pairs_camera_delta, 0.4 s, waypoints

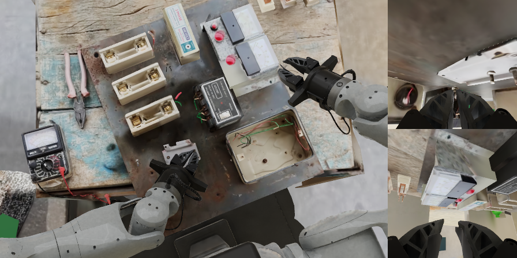R 212 -151 1074, -60 -45 66, -71 69 -17, 20. L -3 62 1173, 37 -55 75, -90 -41 14, 2. Camera 1218, 0 -18 -98

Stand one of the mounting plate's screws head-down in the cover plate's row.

R: position x=-1 y=+1 z=+0 rotation rx=+0.0 ry=+0.0 rz=-0.1 grip=-1 | L: position x=-1 y=+0 z=+6 rotation rx=+0.1 ry=+0.0 rz=+0.3 grip=-2
